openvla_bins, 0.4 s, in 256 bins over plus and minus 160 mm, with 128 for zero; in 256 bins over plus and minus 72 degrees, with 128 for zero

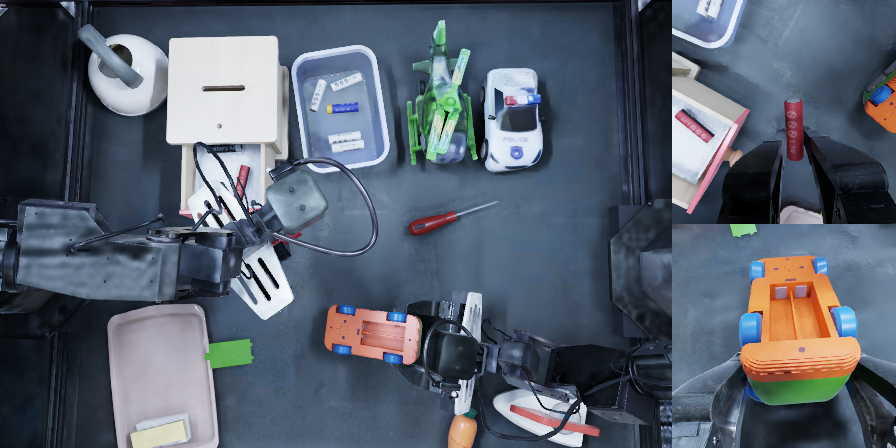R 85 156 688, -80 -7 59, 16 -98 10, 60. L -71 24 604, 32 -6 95, 55 82 -14, 13. Camera 749, -4 -11 -99

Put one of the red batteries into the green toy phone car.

128 128 128 128 128 128 75 162 168 132 134 145 176 0
